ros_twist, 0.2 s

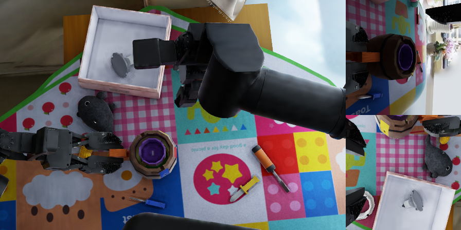R 448 -20 135, 3 24 -97, 100 1 3, 56. L 314 125 67, -8 -88 -47, -100 8 1, 16. Camera 144 16 1115, 23 -2 -97, -9 -100 0

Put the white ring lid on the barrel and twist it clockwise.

right_twist: {linear: {x: 0.113, y: -0.058, z: -0.068}, angular: {x: 0.13, y: 0.01, z: -0.43}}
right_gripper: {position: 0.065}
left_twist: {linear: {x: 0.000, y: 0.000, z: 0.000}, angular: {x: 0.00, y: 0.00, z: 0.00}}
left_gripper: {position: 0.000}
